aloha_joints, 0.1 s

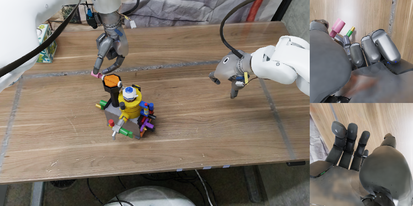R joints -34 -77 -21 -122 -31 18 55, 504 -275 208, -13 5 -99, 90 43 -10, 58, tips -67 129 239, -68 201 237, -92 134 186, -105 129 163, -107 127 139. L joints -49 5 134 -38 -30 -40 -64, 563 129 250, -30 74 -60, 60 -34 -72, 39, tips -74 136 220, -73 187 220, -36 153 135, -15 153 131, 1 157 123. Camera 23 -17 876, 55 -3 -84, -5 -100 0
[-0.860, 0.090, 2.339, -0.668, -0.520, -0.691, -1.117, 0.41, -0.074, 0.136, 0.220, -0.073, 0.187, 0.220, -0.036, 0.153, 0.135, -0.015, 0.153, 0.131, 0.001, 0.157, 0.123, -0.590, -1.342, -0.361, -2.132, -0.550, 0.312, 0.967, 0.61, -0.067, 0.129, 0.239, -0.068, 0.201, 0.237, -0.092, 0.134, 0.186, -0.105, 0.129, 0.163, -0.107, 0.127, 0.139]

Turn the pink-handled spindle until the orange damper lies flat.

[-0.849, 0.080, 2.375, -0.644, -0.548, -0.713, -1.118, 0.43, -0.074, 0.136, 0.220, -0.072, 0.187, 0.220, -0.036, 0.153, 0.135, -0.015, 0.154, 0.131, 0.001, 0.157, 0.123, -0.590, -1.342, -0.361, -2.132, -0.550, 0.312, 0.967, 0.64, -0.067, 0.129, 0.239, -0.068, 0.200, 0.237, -0.092, 0.134, 0.186, -0.105, 0.129, 0.162, -0.107, 0.127, 0.139]
